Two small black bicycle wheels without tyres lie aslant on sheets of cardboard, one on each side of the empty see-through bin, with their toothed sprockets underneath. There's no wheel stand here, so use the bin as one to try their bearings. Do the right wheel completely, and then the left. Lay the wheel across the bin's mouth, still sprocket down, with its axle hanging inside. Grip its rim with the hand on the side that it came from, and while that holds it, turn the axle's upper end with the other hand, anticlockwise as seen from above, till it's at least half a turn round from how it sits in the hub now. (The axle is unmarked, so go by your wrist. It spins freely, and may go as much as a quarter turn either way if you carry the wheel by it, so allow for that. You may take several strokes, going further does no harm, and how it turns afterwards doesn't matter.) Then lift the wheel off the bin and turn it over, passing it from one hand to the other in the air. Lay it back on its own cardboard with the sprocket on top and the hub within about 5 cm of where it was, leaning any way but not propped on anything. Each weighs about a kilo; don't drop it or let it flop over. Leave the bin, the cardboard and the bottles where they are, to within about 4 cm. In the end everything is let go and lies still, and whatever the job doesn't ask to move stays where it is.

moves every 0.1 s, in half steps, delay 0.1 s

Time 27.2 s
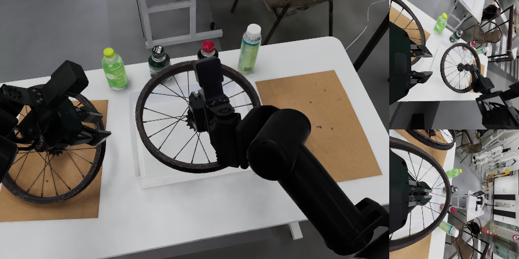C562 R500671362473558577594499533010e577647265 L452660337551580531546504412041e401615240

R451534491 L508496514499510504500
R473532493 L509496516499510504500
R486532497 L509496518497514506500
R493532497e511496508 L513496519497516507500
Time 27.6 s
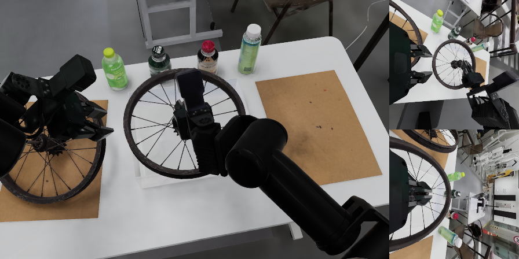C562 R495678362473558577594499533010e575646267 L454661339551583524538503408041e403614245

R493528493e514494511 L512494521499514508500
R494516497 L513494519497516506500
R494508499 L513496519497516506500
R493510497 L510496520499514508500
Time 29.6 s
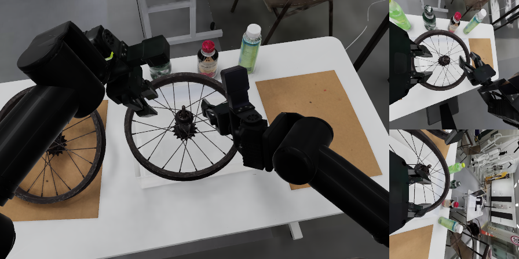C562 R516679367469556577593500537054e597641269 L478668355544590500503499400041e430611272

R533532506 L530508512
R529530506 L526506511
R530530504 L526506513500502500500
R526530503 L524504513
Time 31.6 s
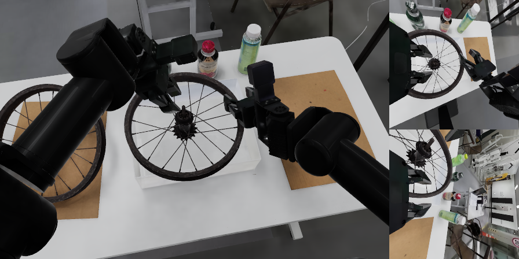C562 R529684373468556576592500539054e603638269 L490672360544590500500500400041e442611277

R499510494
R499506496
R498504498
hold
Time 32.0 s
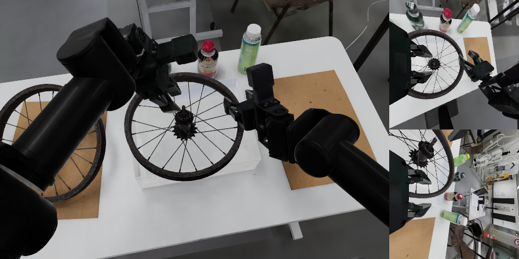C562 R529686372468557575592500539054e603638268 L490672360544590500499500400041e442611277

hold
hold
hold
R501516506500500500482 L506522499500502500490
R502530513500502500482 L512538500500502500490
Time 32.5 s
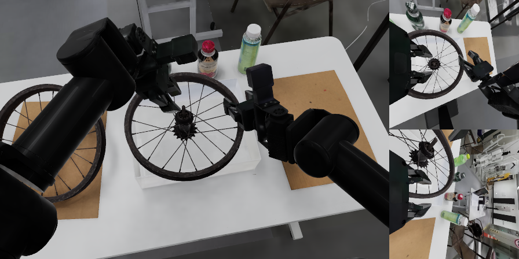C562 R529687373467557575592501539049e602639268 L490673360544590500499501400037e443611278

R504532513500502498488 L515544495498502500493
R500516508 L509526496
R500510508 L507522497
R500510510 L507522497
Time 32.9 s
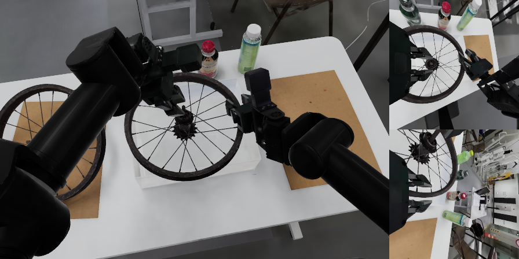C562 R529692374468558575592500539037e600640269 L492679360544590499498500400031e447613278

R500512508 L509524496
R500510508 L507520497
R499508508 L505518497
R500508508 L505516497
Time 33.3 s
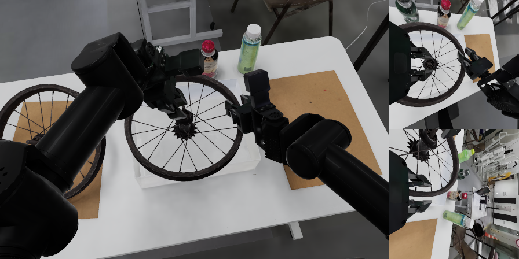C562 R529695375469558575592500539037e598640269 L493682360544590499498500400031e449613278

R501506506 L505516497
R501506506 L507516497
R499502506502502500463 L505510497500500500470
R499498504502502500463 L503504496500500500470e496496501
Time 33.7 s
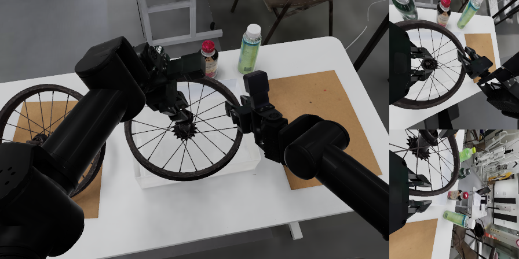C562 R529697376469558576592500538025e597640269 L494685360544590499498500400019e451614278

R500498502500500500476 L500502498500500500482
R504498503500500500483 L501500496500502500492
R504498503500500500483 L503500496500502500492
R504498503500502500483 L503502496498502500492
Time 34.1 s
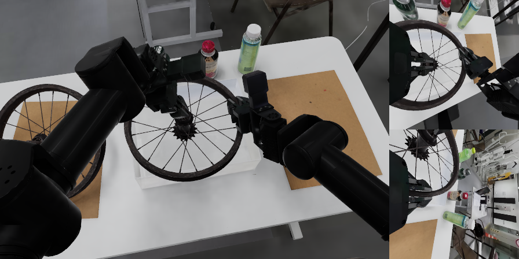C562 R528697376468557575592500539018e597640269 L494685360543590500499501400009e450613278

R504498503
R504498503
R504498503
R504498503
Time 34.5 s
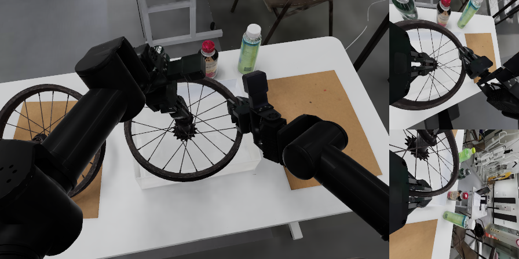C562 R528697376468558575592500538018e597640269 L494685360544590499498500400009e449614278

R504498503
R504498503
R504498503
hold
L502502498500482498492
L502502498500466498492
L501504496500464498492
L501504496500464498492
L501504496500462498492
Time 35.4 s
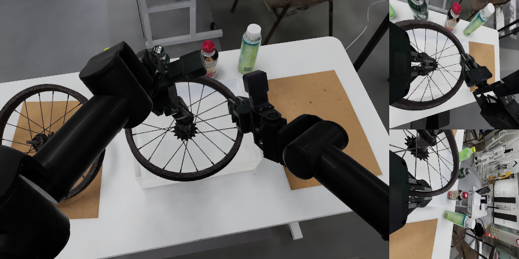C562 R529697376469558576592500538018e597640269 L494685360543590511525500403009e445617275

L500506498498462500492
L500506498498464500492
L500506498500462500492
L498506498500462500492
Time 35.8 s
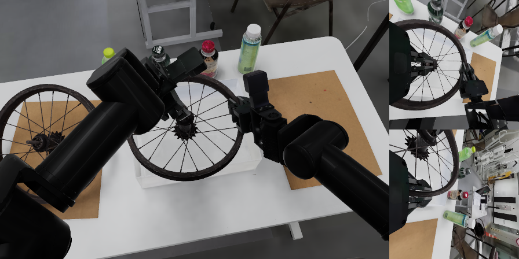C562 R529697376469558576593500538018e597640269 L494685360538590523550500414009e445622273

L498506498500462498492
L498506500498462498492
L498506500498460500492e523516494
L498506500498460500492e528516493
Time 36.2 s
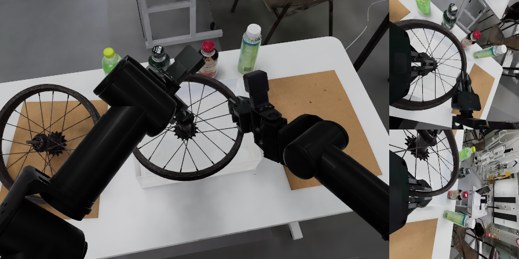C562 R529697376469558576593500538018e597640269 L495685360531589533573500431009e450626271

L496506497498462500492
L496506497500460500492
L496506497500460500492
L494506497498460500492e521508496
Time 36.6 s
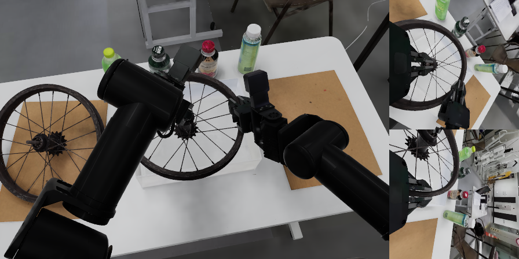C562 R529696377469558576593500538018e597640269 L495685360520589540589501454009e457630269

L494506499498460498492
L492506499498460498492
L492506499498458500492
L492506499496460499492
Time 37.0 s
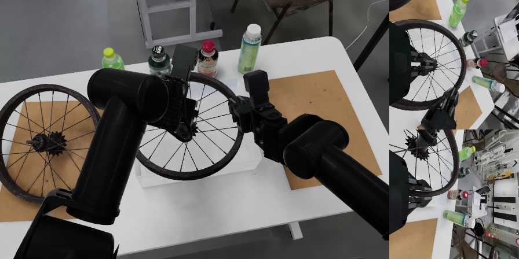C562 R529696377469558576593500538018e597640270 L495685360509589545598500481009e459631268

L490508498498460500492
L490508498498460500492
L492508499498462500492
L492508499498462502492
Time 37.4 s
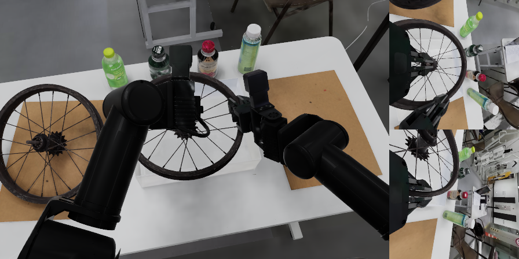C562 R529696377469557576592500538018e597640270 L494685360497589545600499509009e459633267

L492508499498460502492
L490508498498460502492
L490508498500462502492
L490508498500462502492
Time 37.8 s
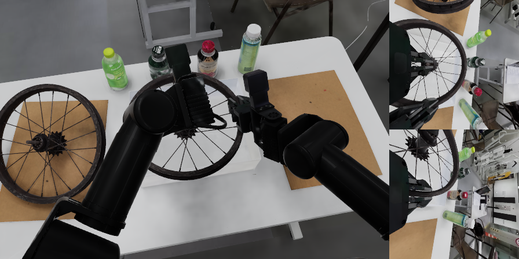C562 R529696377469557576592500538018e597640270 L494685360485589542593499536010e461633267

L490508498498460502492
L488506498498460502491
L488506498497462504491
L488506498497462504491
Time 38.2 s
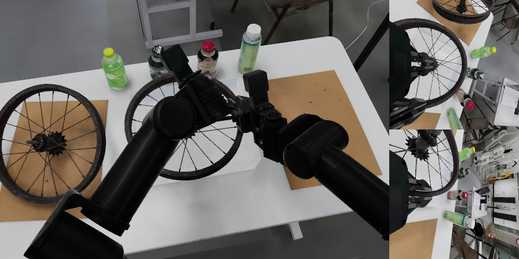C562 R529696376469558576592500538018e597640270 L494685360474590536579498561010e462631269

L486506497497462504491
L486506497497478504521
L486504499499494506521
L488504500499498504517
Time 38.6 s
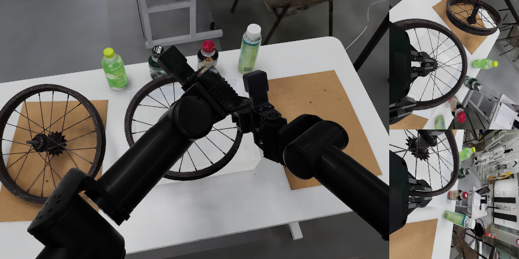C562 R529696376469558575592500538018e597640269 L493686360468590530568499573025e463626272

L494500501500498502505
L496500501
L496500501
L496498501
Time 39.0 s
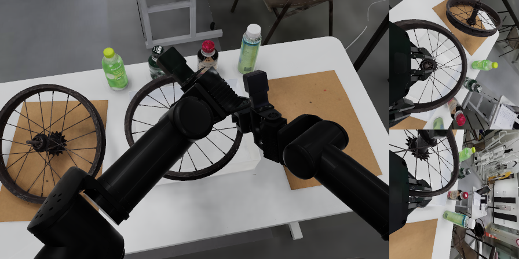C562 R529696376469558575592500538018e597640269 L493686360467590530568500574030e462626272

L498496500500516500500
L500490500500532500500
L500490502500538500500
L500492502500538500500e446478508
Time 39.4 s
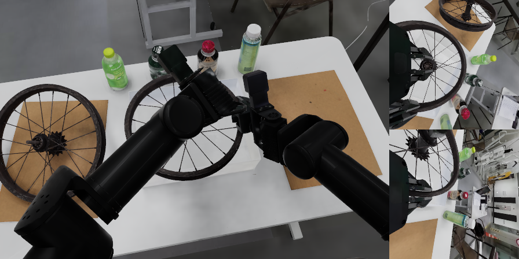C562 R529696376469558575592500538018e597640269 L493685360473590535580500560030e456625272

L500492502500538500500e447472510
L493490505502538502500
L495494503502536500500
L498496502502536500500
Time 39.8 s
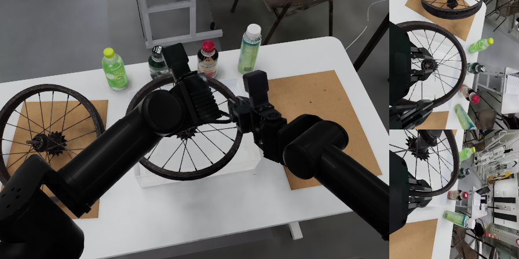C562 R529696376469558575592500538018e597640269 L493684360485590541594500535030e448621273

L500498502500538500500
L500496502500538500500
L495496503502536502500
L493496503502536502500
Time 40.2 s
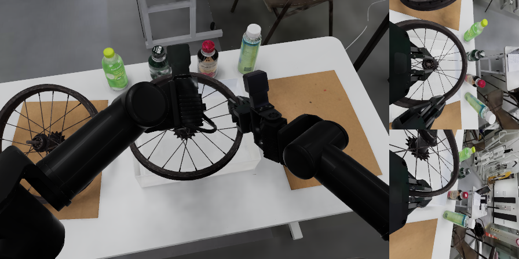C562 R529696376469558576592500538018e597640269 L494684360498590544600499507030e442617275

L495496503502536502500
L493496505502536502500
L493498503500536502500
L493496505502536502500
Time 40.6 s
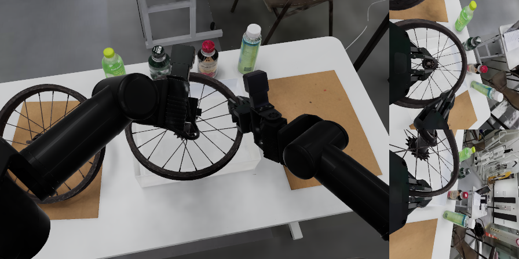C562 R529696376469558576592500538018e597640269 L495684360510590543598499479030e440611276

L495496505502536502500
L495496503500536502500
L495496503502536502500
L495496505502536502500
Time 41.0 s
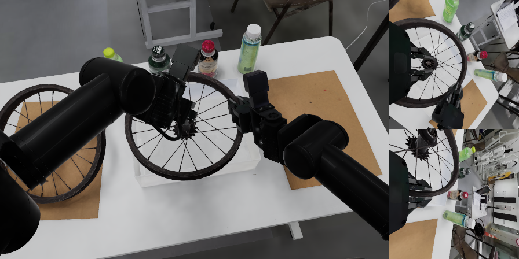C562 R529696376469558576592500538018e597640269 L494684360522590539588499453030e439605278

L498498502502538502500
L498496502502538502500
L500496500500538502500
L500498500502538502500
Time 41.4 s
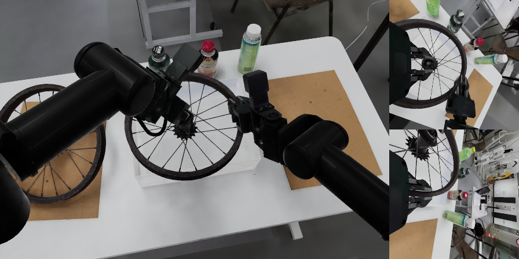C562 R529696376469558576592500538018e597640269 L494684360532590531571499430030e438600280

L498498502502538500500
L496500499500536500500
L493500503502536502500
L498500502502538502500
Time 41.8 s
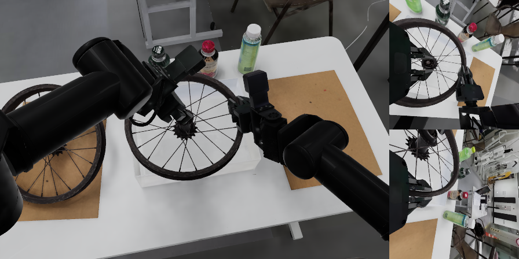C562 R529696376469558576592500538018e597640269 L495684359539589521549499413030e439597281

L498500502502538502500
L496502501502536502500
L498504502500536502500
L498506502500536502500
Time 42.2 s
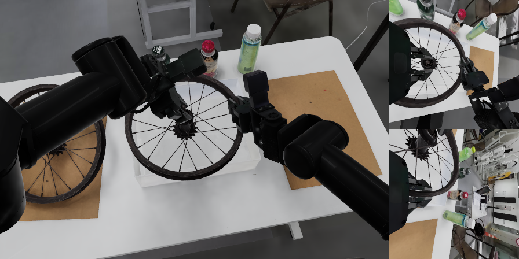C562 R529696376469558576592500538018e597640269 L495684359543590510523500403030e442598281

L498508500500536500500e530528502
L498512498500536500500e540536501
L502510498500520498500
L504506499
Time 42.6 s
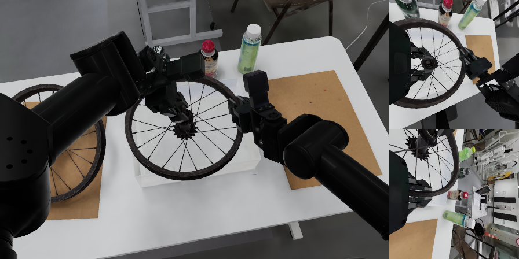C562 R529696376469558576592500538018e597640269 L494685359544590500500500400030e447601282

hold
hold
hold
L500500500500500500470
L500500500500500500470
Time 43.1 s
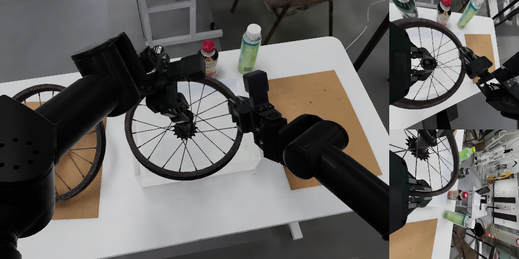C562 R529696376469558576592500538018e597640269 L494685359544590500500500400019e449602282

L500500500498500500482
L501502496498500500492
L501502496498500500492
L501500496500500500492
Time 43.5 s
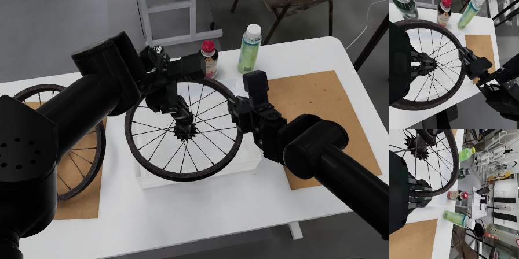C562 R529696376469558575592500538018e597640269 L494685360544590501500500400009e448602282

L500502498498484502492
L500502498498468502492
L498502498498462500492
L496502497498464500492
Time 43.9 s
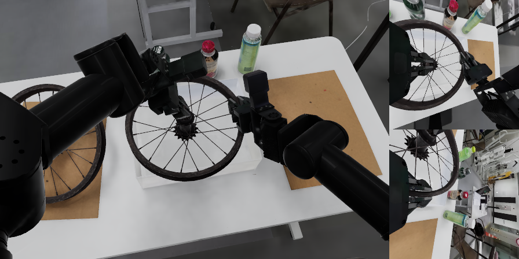C562 R529697376469558576593500538018e597640270 L495685360543590509520500402009e444600282

L496504497498464500492
L496504497500462500492
L496504497500462500492
L496504497498462500492
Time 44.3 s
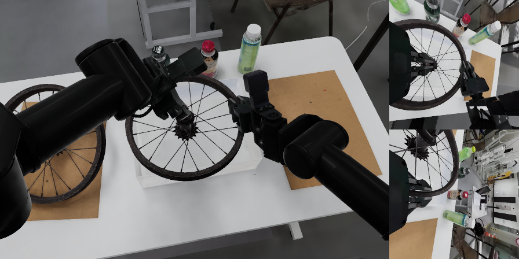C562 R529696377469558576593500538018e597640270 L495685360540590520546500411009e440600280

L496504497498462500492
L494506497498462500492e496530491
L494506499498462500492e498534489
L496506497498462500492
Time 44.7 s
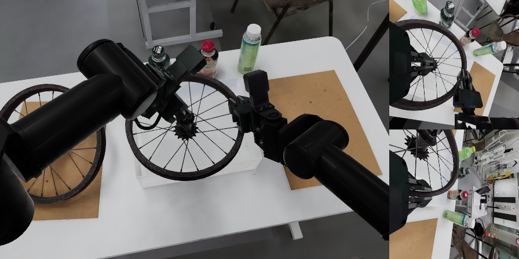C562 R529696377469558576593500538018e597640270 L495685360532590530569500427009e439604279

L494506497498462500492
L494506497498462500492
L494506499498462500492
L494506499498462500492
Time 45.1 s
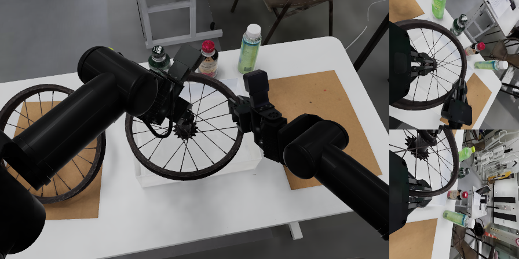C562 R529696377469558576593500538018e597640270 L495685360523590538586500449009e440610277

L494506499498460500492
L494506499498460498492
L494506499498462498492
L494506499498462500492
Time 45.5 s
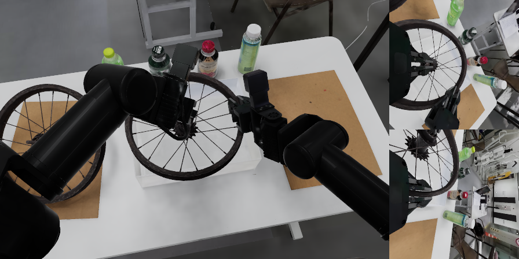C562 R529696377469557576592500538018e597640270 L494685360512590542597500474009e443616275

L494508499500460500492
L494508499500460500492
L494506499498460500492
L492506499498460500492
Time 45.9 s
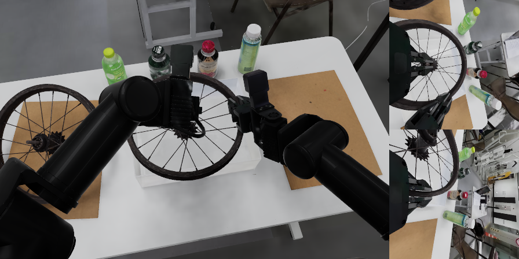C562 R529696376469557576592500538018e597640270 L494685360499590544600500502009e446623272

L492506499500460498492
L492506499500460500492
L492506499498462500492e517510497
L492508499498462500492e516504499
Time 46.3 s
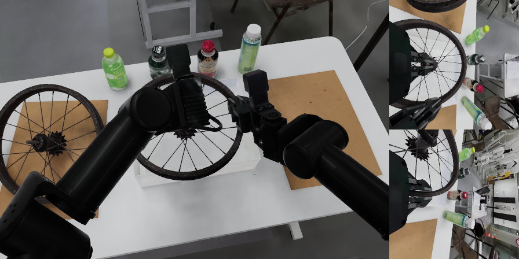C562 R529696376469557576592500538018e597640270 L494685360488590542595499530009e451627270

L492506499498462502492
L492506499500460502492
L490506498500460500492
L490506498498460500492
